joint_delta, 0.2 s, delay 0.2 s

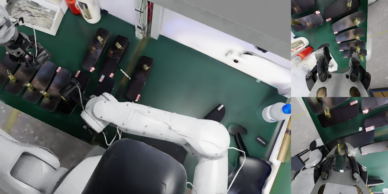R joints -2 -104 -3 -88 -7 32 69, 238 241 166, 7 37 -93, 94 -32 -5, 16. L joints 102 49 -64 -93 83 -35 53, 305 489 231, -7 -23 -97, -96 30 0, 57. Camera 187 2 1227, 15 7 -99, 41 -91 0

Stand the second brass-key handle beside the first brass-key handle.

R465447471570488482467484 L500500500500500500500501
